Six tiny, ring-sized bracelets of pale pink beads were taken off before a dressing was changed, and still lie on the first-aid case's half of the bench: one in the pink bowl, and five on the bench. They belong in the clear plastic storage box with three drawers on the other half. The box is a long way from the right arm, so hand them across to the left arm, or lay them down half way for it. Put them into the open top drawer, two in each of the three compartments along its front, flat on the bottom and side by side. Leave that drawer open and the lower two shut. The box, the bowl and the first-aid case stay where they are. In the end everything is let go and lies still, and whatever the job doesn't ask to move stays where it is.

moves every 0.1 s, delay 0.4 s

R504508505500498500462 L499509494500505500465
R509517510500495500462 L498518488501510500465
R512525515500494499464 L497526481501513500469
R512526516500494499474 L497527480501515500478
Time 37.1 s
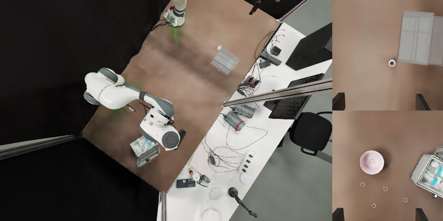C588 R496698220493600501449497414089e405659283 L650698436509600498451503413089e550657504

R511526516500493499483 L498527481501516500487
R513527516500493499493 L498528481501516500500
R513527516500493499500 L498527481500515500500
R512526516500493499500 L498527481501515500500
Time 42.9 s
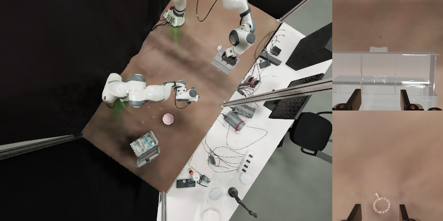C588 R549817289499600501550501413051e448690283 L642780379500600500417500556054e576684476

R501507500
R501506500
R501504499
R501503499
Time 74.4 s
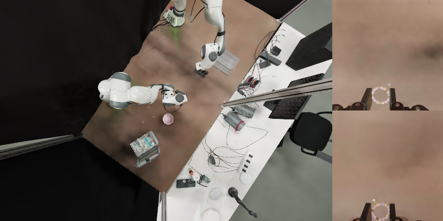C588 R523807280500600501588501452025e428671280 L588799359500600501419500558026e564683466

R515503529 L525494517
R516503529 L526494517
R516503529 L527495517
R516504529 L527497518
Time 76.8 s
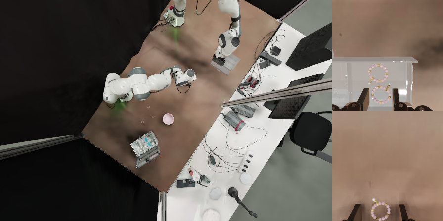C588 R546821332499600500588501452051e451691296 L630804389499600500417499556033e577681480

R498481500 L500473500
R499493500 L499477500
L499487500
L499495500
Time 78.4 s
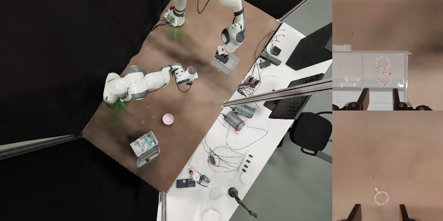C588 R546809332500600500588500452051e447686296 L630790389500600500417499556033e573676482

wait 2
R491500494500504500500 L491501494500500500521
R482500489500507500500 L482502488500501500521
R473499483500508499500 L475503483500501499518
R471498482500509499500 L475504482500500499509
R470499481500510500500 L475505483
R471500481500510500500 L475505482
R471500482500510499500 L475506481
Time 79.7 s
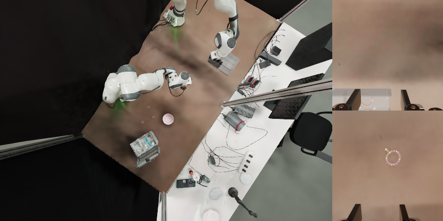C588 R529809320499600500575501433051e436675292 L612792377499600500418499557055e569677477

R471499482500510499500 L475507481
R470499482500510500500 L475508480
R471499481500510500500 L476508481
R471499481500510499500 L476508481
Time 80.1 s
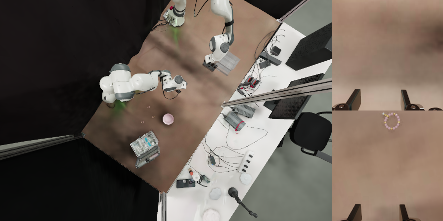C588 R517809312499600500564501423051e428669292 L600795369499600500419499558055e567679473

R471499482499510499500 L476508481
R471499482499510500500 L475507481500501499500
R471499482500510500500 L475508481
R472499481500510499500 L476508482
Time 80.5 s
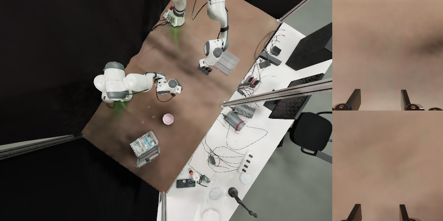C588 R505809304500600501552501414051e420664292 L589798361499600500419499558055e565682468

R471499481500510499500 L476508481
R471499483500510500500 L476508481
R471499482500510500500 L475508481
R472499481500510499500 L476508481
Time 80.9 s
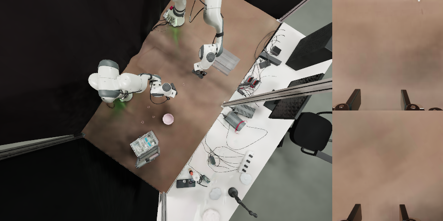C588 R493809296500600500538500408051e412660293 L578801354500600500419500559055e562686462

R471499482500510499500 L476508481500501499500
R471499482500509500500 L476508481
R471499482500509500500 L476508481
R472499481500510499500 L476508480
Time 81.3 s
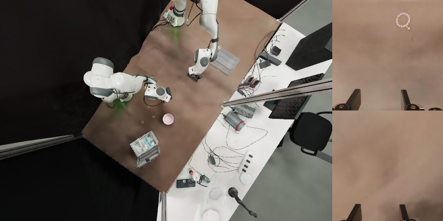C588 R481809288499600500523500403051e404657295 L566804346499600500419499559055e559691457

R471500482500510499500 L476508480
R471499482500510500500 L476508481
R472499482500510500500 L476508481
R474499483499509499500 L487505488
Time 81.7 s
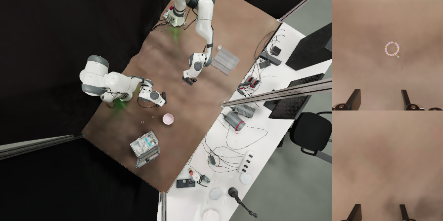C588 R469809280500600500509501400051e396655297 L555807338499600500420499560055e554697451

R477499486499507499500 L498502495
R482499489500506500500 L506500500
R491499494500503500500 L503500500
R493500495500503500500 L498501500
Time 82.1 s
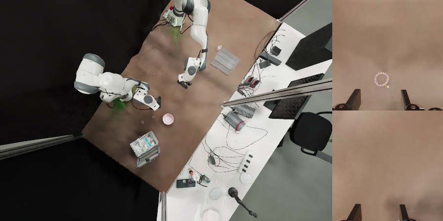C588 R458809272500600500494500400051e390654299 L545810332500600500420499560055e550704446

R491500495500504500500
R490499494500503500500
R492499495500502499500
R493499496
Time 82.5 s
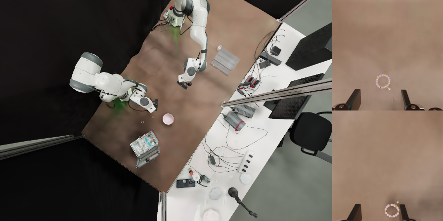C588 R453809269500600500488500401051e386654300 L546810332500600500420500560055e549705445

R493500496500502500500
R494499496500503500500
R493500497
R495499498
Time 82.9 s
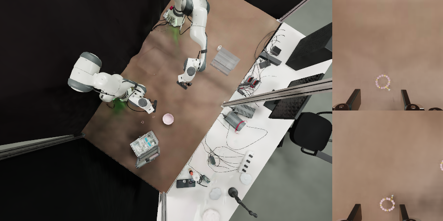C588 R450809267500600500485500401051e385654301 L546809332500600500420500560055e549705445

R498499499
hold
hold
hold
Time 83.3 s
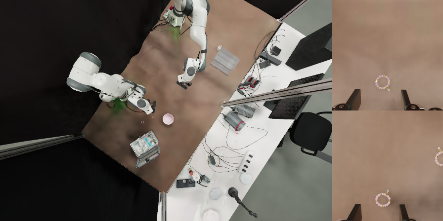C588 R447809266500600500483500402051e384654301 L546809332500600500420500560055e549705445

hold
R498512500 L500512500
R498524500 L500524499
R498529500 L500529498
R501524499 L500523498
R502512500 L501511499
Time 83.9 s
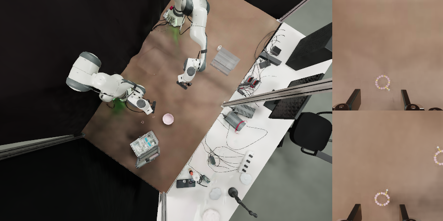C588 R447809265500600500483500402051e386654299 L546810332500600500420500560055e549706445

R501508500 L501508500
R501505500 L501505500
R501504500 L500504499
R501503501 L500500499500499500460
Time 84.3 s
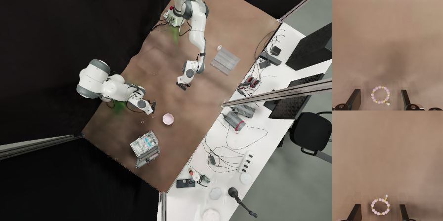C588 R447819265500600500483500402051e397656291 L546821331500600500420500560055e549711443

R501502501 L501500500501499500460
R501501500500501500460 L501501501501500500460
R501501500500501500460 L499502501501500500460
R501501500500500500460 L498503502500500500468
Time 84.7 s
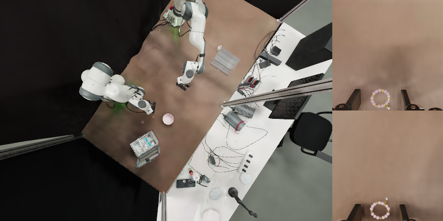C588 R447821265500600500483500402051e399656289 L546822331500600500420500560052e549712443

R500501501500500500462 L499501502500500500476
R501500500500501499471 L499497502500500500476
R500500500500500500475 L500492502501499500476
R500496501500500500475 L500482501
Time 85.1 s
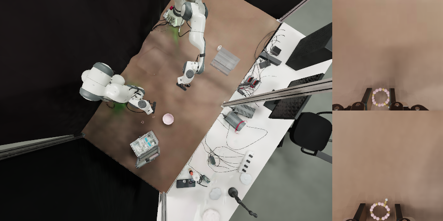C588 R447821265500600500482500402030e400657289 L546821331500600500420500560025e549712443

R500491500500500500475 L500474500
R500482500 L500472500
R499476501 L501474502
R499480501 L501486502
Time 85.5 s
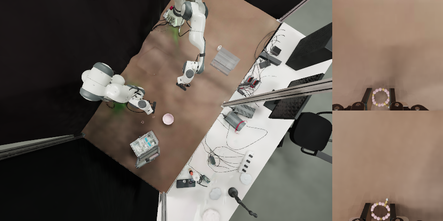C588 R447821265500600500482500402026e398656290 L546819331501600501419500559025e549710443

R499488501 L501495502
R499494501
R500493500
R500491500 L501497499
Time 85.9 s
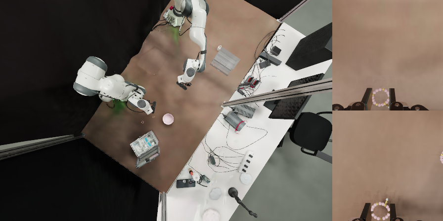C588 R447813265500600500482500402026e391655297 L546809331501600501419500559025e548707445

R500492501 L500498500
R499494501
R499497501
hold
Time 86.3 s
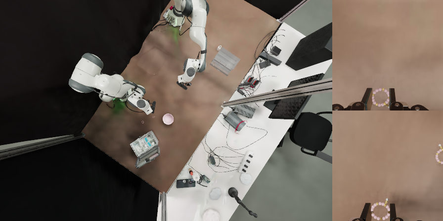C588 R447810265500600500482500402026e386654300 L546809331501600501419500559025e548706445

hold
hold
hold
hold
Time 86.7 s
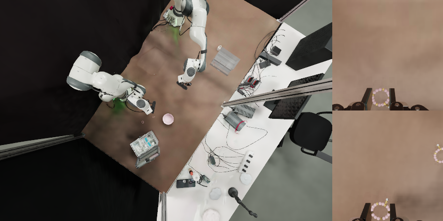C588 R447809265499600500482500402026e384654303 L546809331500600501419500559025e548706445

hold
Re498500497
Re498500496
hold
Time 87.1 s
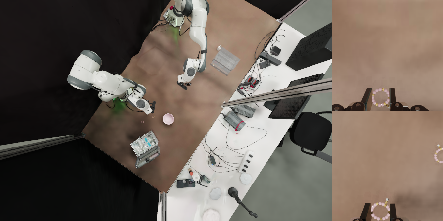C588 R447809265500600500482500402026e384654304 L546809331500600501419500559025e548706445

hold
hold
R509500505500503500490 L510497504
R518500511500505500490 L520495508
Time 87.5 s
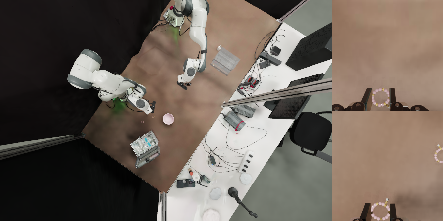C588 R447809265500600500482500402026e385654305 L546809331500600501419500559025e549706445

R527501517500506500490 L530494513
R529502519500506500490 L530494514
R529502519500506500490 L528495514
R529501518500507500490 L528494513
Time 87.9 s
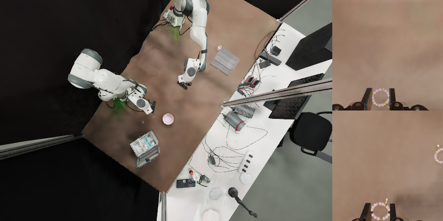C588 R450809267500600500478500402026e386655305 L550808333501600501419500559025e550704446

R529501517500507500490 L529494513
R529502518500507500490 L530494513
R529502518500507500490 L529494513499499501490
R529502518500507500490 L529493513
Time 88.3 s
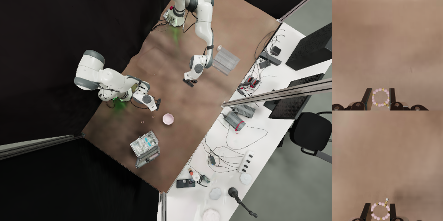C588 R462809276500600500469500405026e392655303 L563806338501600501419500559025e556699451

R529501518500507501490 L529494514
R529501519500506501490 L529494513
R530501518500506500490 L529494513
R529502518500507500490 L530494513
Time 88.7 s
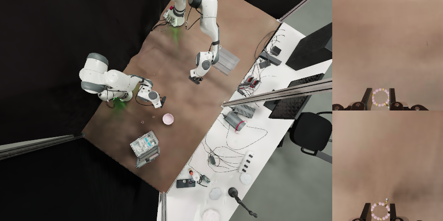C588 R474809283501600500459500409026e399656298 L577803344500600501419499558025e561695455

R528502519501507500490 L530493513
R530501519500507500490 L529494513
R529501518500507500490 L529494513
R529502519500507501490 L529494514500499500490
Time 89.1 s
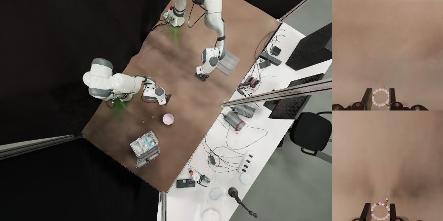C588 R485810291500600500450500413026e407658292 L590800350500600501419499558025e566692460

R529502518500506500490 L530493513
R530501518500506500490 L530493513
R529501519500507500490 L530494513
R529501519500507501490 L530495513
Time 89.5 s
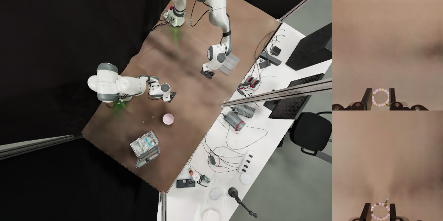C588 R497810299500600500442500419026e415662288 L603797356500600500418500558025e570690464

R530502518500507500490 L530495513
R530502518500507500490 L530495513
R529502518500506500490 L531496513500499500490
R529502519500506500490 L531498512
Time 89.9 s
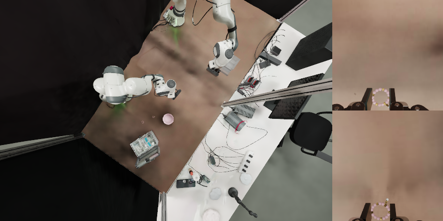C588 R509810307500600500434500425026e423666286 L616795362500600500418500558025e573690467

R530502519500507500490 L531500511
R529502518500507500490 L530501511
R530502518500507501490 L525504510
R529502518500507501490 L520507508
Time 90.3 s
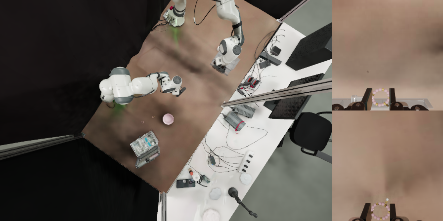C588 R521810315500600500427500432026e431672287 L629793368500600500418500557025e577690470

R530502519500507500490 L510515503
R530502519500507500490 L504520499
R528506518500506500490 L500520497
R528511517500505500490 L500517497
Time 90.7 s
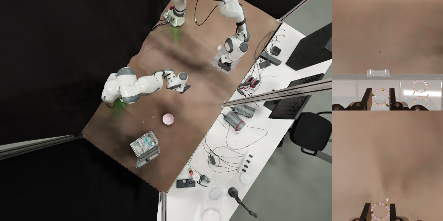C588 R533811323500600500420500440026e439678290 L640794373499600500418499557025e580693471

R518519511 L501511498
R509523505 L501510498
R502519501 L502506499500499499514
R502513501 L502504499500499499508
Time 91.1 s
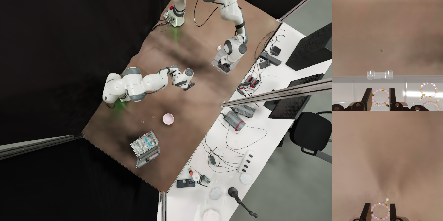C588 R544813330500600500415500447026e446686293 L640802372499600500418499557025e582696470

R501506501500500500525 L502501499500500499508
R502504501500500500525
R502502501500500500525 L501496499
R501502501500500500518 L501491500
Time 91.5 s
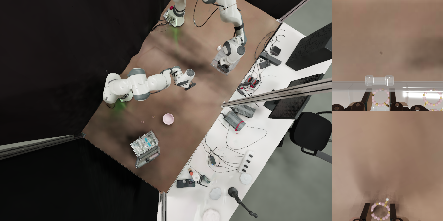C588 R546820331500600500415500448026e451691295 L640804372499600500418499557032e582698469

R500496502501500500509 L501480500
R500491501 L500474501
R500492501 L499482501
R499486502 L499484501
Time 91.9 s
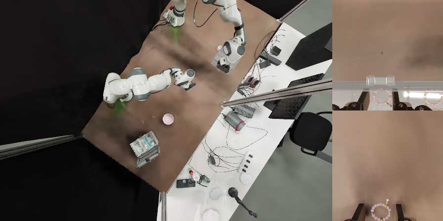C588 R546821331500600499415500448051e451692295 L640803371500600500418500557033e582697470

R499480502 L499480500
R499480501 L499482500
R498488501 L499492501
R499498503 L499505500
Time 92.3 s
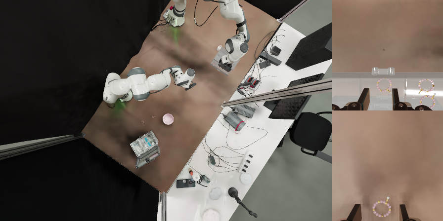C588 R546818331500600500415500448051e450690295 L640794372500600500418500557033e580693471

R500497502 L500504499
R501493502
R499494501
R499498502
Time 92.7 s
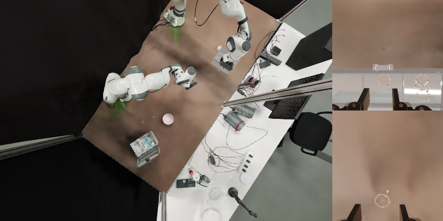C588 R546811331500600500415500448051e448687295 L640790372500600500418499557033e580692471

R499501502
R500501502
R500501502
R500501502
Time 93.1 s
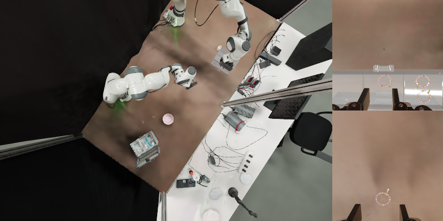C588 R546809331500600500415500448051e447686295 L640790372500600500418500557033e580692471

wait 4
R493500492500498500500 L491502496500500500522
R486500484500497500500 L481504493500500500522
R478499477500496500500 L471505489501500499519
R476498476500494500500 L470505488501500499509
R475499477500494500500 L472505488
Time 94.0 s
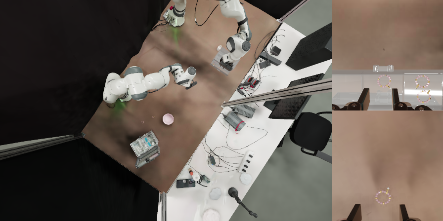C588 R545810331500600500416500447051e446685294 L639790371499600500418500557036e579692471

R476499476500495499500 L472506489
R476499476500495499500 L472506489
R475499476500494500500 L471505489
R475499477500494500500 L471505488
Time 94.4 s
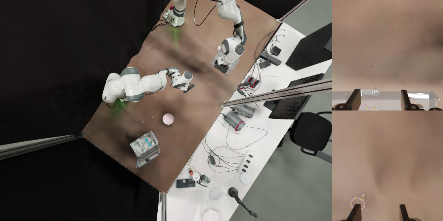C588 R536809320499600500420499440051e441679290 L626793365499600501418499557054e576691469

R476499476500495500500 L472506489
R476499476500495500500 L472506488
R476499476500494500500 L472506488
R477499477500494499500 L471506488
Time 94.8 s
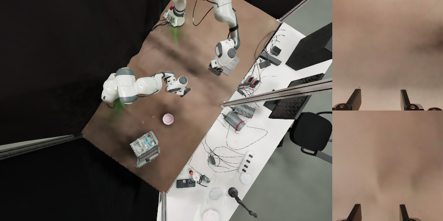C588 R527809310500600500425500433051e434673287 L614795360499600501418499557054e572690466

R476499477500494500500 L471507488
R476499476501494500500 L472507488
R476499476501495500500 L472507487
R476499476500495499500 L472506487
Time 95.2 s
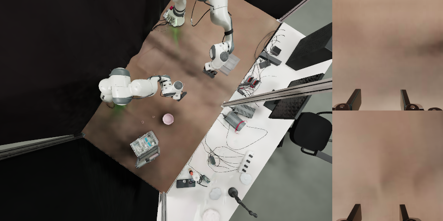C588 R517809299500600500431500427051e427669285 L601798355499600501418499557054e569691463

R476499477500494500500 L472506486
R477499477500494500500 L472506487
R477499475500495500500 L472507487
R476499476500495499500 L472506487
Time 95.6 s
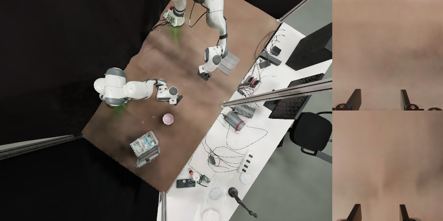C588 R507809288500600500438500422051e420665284 L588801350499600501418499557054e565692459

R476499477500494500500 L472506486
R476499477500494500500 L472506486500501499500
R477499477500495500500 L472507487
R477499476500495499500 L472506487
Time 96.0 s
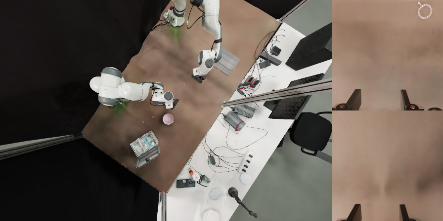C588 R498809278500600500445500417051e414662284 L575803344499600501418499557054e561694455

R476499475500494499500 L472506487
R477500476500494500500 L472506487
R476499476500495500500 L472507487
R477499476500495500500 L473506487
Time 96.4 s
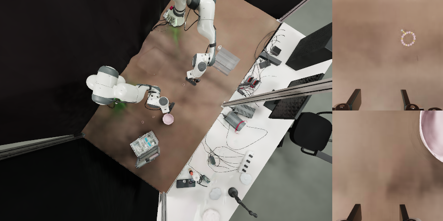C588 R488809268500600500452500412051e409660284 L562806339500600501419499558054e556698451

R476499475500494500500 L473506487
R477500475500494500500 L486503492
R478499476500495499500 L498501497
R486499486 L506499500
